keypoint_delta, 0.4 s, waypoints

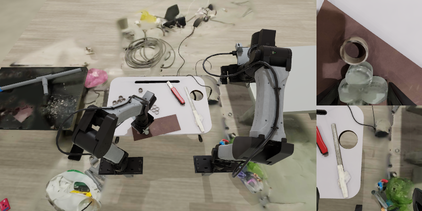R 296 538 441, -1 88 47, 100 -1 4, 98. L -95 825 344, 0 100 -1, 66 1 75, 49. Camera 848, -2 86 50, 100 2 0

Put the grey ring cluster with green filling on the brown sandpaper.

R500500500 L500499501516500517484500482
